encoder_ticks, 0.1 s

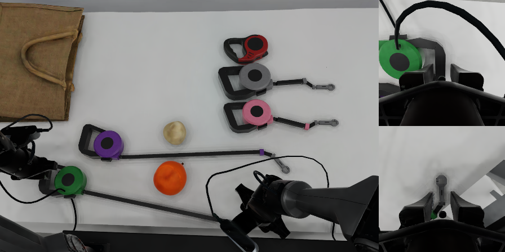R joints 54 111 -41 4 26 -80, 128 -79 25, -2 -1 -100, -71 -71 2, 30. L joints 38 109 -45 3 30 33, 206 472 43, 0 0 -100, -7 100 0, 30. Camera 10 15 864, 38 9 -92, 5 -100 -7
2660,3315,1584,2098,2342,1139,30,2483,3287,1541,2082,2393,2424,30

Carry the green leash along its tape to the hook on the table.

2661,3328,1586,2102,2326,1130,30,2480,3305,1556,2091,2365,2414,31
